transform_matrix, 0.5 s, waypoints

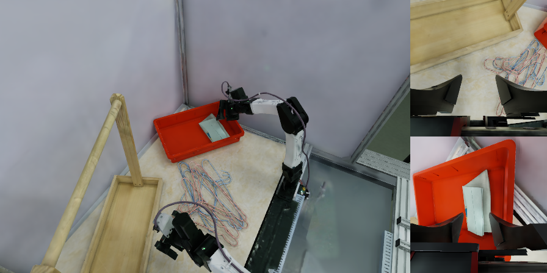R 453 -478 109, 70 -22 -68, -60 -70 -39, 65. L 333 221 165, 79 -8 -61, 3 -99 16, 86. Camera 54 477 1140, 31 -58 -76, -88 -47 0
right matrix: 0.385 -0.600 0.701 0.453 -0.680 -0.698 -0.225 -0.478 0.624 -0.390 -0.677 0.109; gripper: 0.065
left matrix: 0.610 0.029 0.792 0.333 0.146 -0.986 -0.077 0.221 0.779 0.163 -0.606 0.165; gripper: 0.086

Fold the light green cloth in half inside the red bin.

right matrix: 0.363 -0.582 0.727 0.457 -0.667 -0.708 -0.234 -0.452 0.651 -0.400 -0.645 0.199; gripper: 0.086
